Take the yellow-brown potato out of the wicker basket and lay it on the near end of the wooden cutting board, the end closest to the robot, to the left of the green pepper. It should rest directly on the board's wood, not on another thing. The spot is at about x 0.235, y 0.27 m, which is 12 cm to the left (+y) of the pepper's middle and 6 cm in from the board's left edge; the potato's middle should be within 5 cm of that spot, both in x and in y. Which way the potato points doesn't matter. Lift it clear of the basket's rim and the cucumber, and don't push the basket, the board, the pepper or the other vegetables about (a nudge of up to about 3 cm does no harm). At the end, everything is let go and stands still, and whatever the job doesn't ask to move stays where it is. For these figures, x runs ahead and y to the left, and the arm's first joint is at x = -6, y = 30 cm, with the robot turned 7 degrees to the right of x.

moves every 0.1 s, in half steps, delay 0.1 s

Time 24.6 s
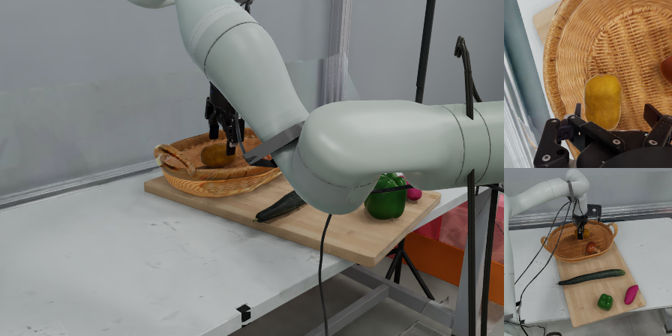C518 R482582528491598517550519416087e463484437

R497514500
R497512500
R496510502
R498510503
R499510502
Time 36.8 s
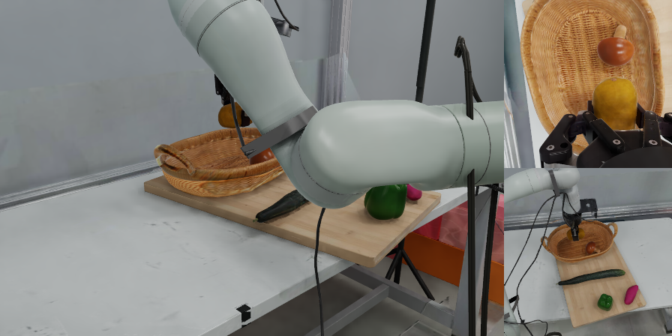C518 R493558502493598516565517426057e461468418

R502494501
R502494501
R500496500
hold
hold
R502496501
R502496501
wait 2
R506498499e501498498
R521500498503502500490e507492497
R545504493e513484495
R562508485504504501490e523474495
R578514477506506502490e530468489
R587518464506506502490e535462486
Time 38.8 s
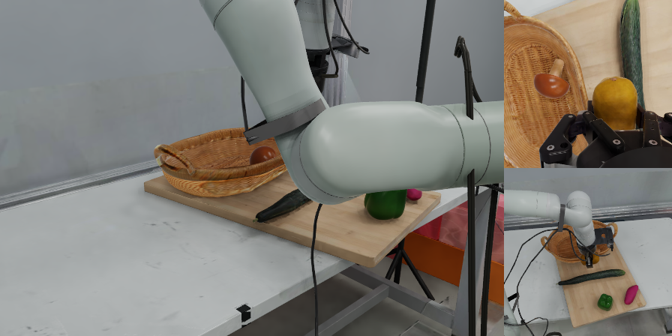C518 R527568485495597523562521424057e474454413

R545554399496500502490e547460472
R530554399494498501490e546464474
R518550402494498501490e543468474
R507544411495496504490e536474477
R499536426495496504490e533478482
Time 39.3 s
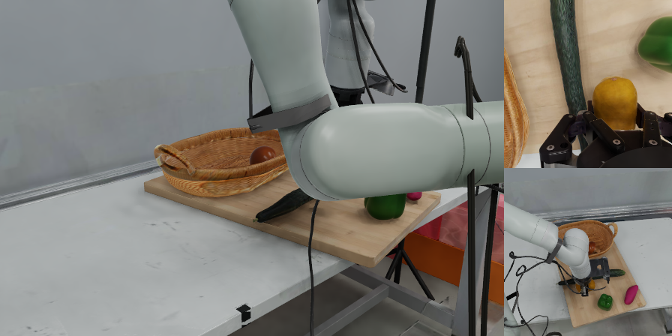C518 R537582459494598519564518425057e485445407

R498526444e523484485
R496514468497498500490e513490489
R497506488e505496496
hold
hold
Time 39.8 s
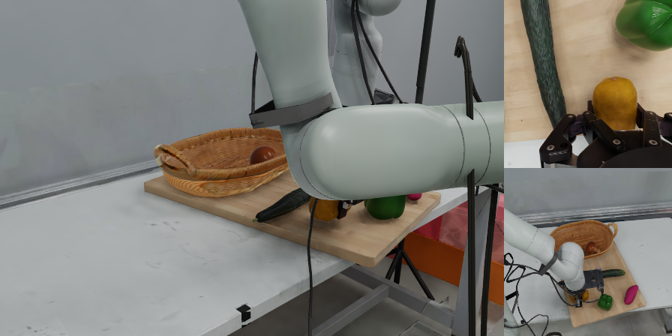C518 R536587449493598516565516426057e489442404

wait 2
R500504500
R500506500
R500508500
R500510500
R500510497
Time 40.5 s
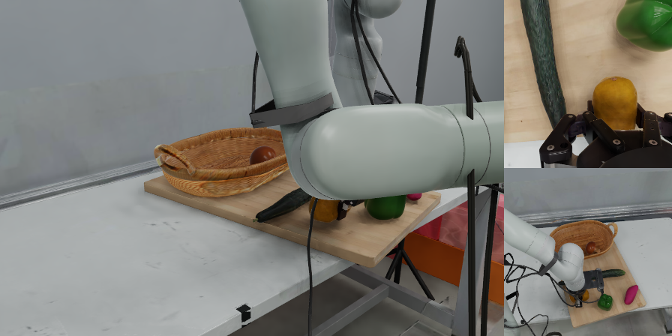C518 R536587450493598516565517426057e490442405

R500512497
R500512497
R500510497
R500510497
R501512498
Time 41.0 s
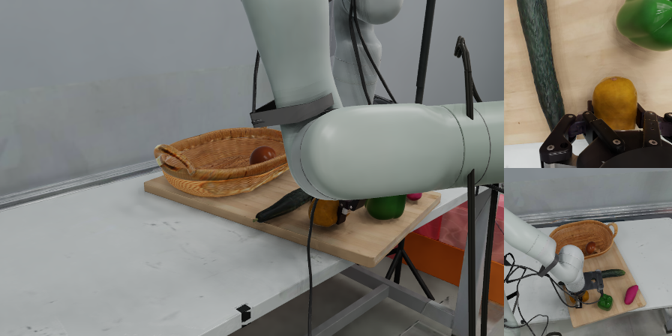C518 R536589450493598516565517426057e491442406

R501512498
R498512499
R498512499
R500512497
R501508498
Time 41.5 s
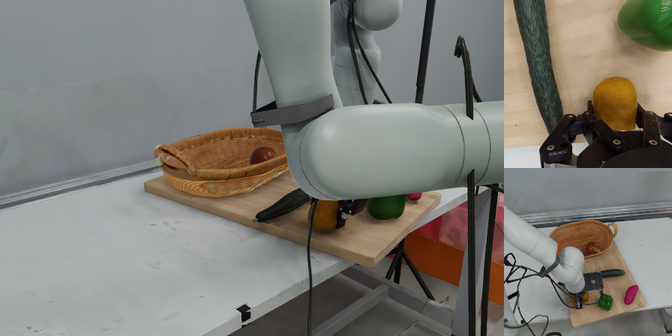C518 R536592450493598517565517426057e492443407

R500504497
R500500500
hold
hold
hold
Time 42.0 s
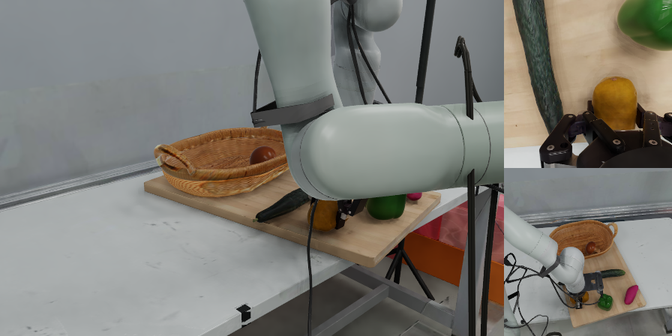C518 R536592450493598516565517426057e492443408

hold
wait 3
R500500500500500500527
R500500500500500500527
R500500500500500500522
R500500500500500500506
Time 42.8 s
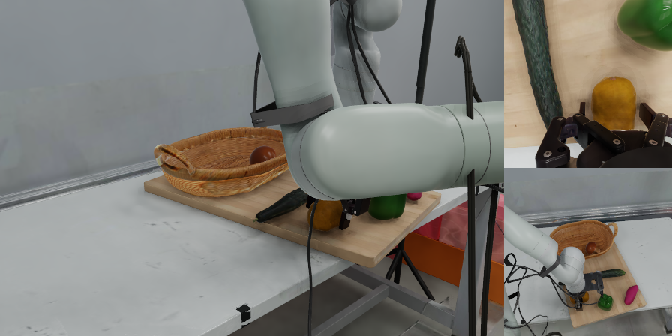C518 R536592450493598516565517426080e492443408

hold
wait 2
R502488497
R503474495
R503450495
R503434495
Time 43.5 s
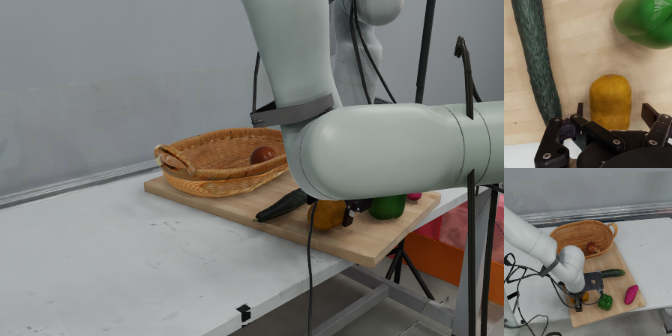C518 R536589448493599515565516426083e491442406

R504424498
R502420501
R502434504
R502450504
R500472503
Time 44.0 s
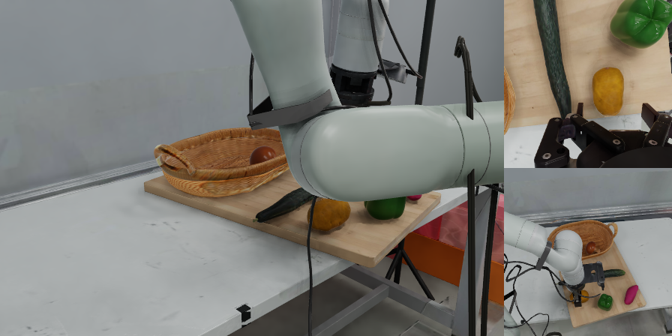C518 R537572447493599515565516426083e485441395

R500488503
hold
hold
hold
hold
hold
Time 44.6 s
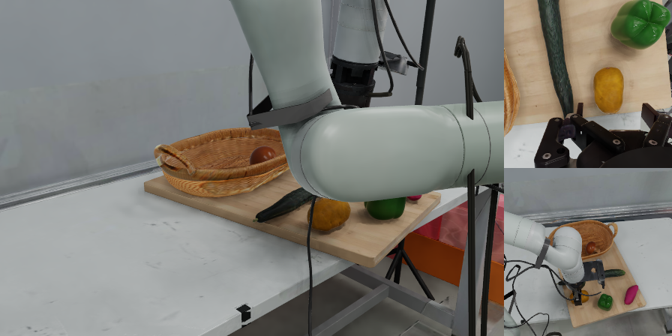C518 R537570448493598516565517426083e484441394

hold
hold
hold
hold
hold
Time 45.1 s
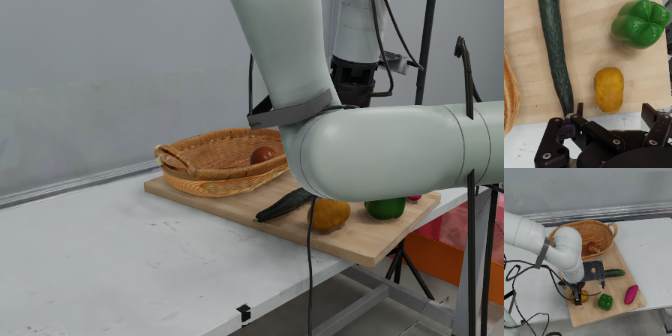C518 R537570448493598516565517426083e484441394

hold
hold
hold
hold
hold
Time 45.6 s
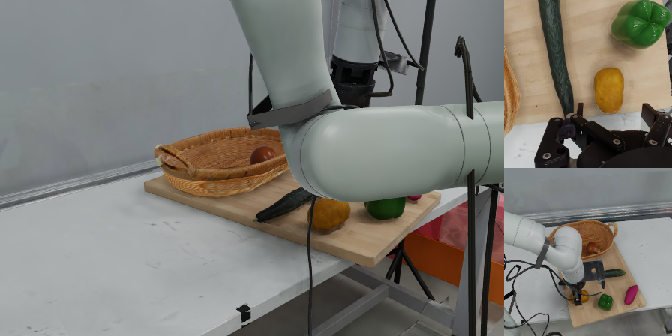C518 R537570448493598516565517426083e484441394

done
